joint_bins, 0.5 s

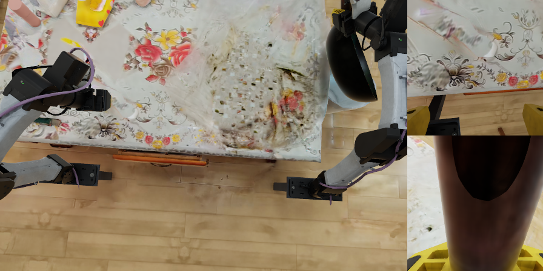R joints -1 111 113 -38 -22 -34, 542 -409 311, 76 37 -54, 57 -78 27, 24. L joints -32 78 84 -82 0 -32, 220 323 237, 19 -12 -97, -1 -99 12, 79. Camera -3 1 1036, 17 -3 -98, 6 -100 4

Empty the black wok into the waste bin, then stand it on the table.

115 136 146 152 106 139 0 128 128 128 128 128 128 215
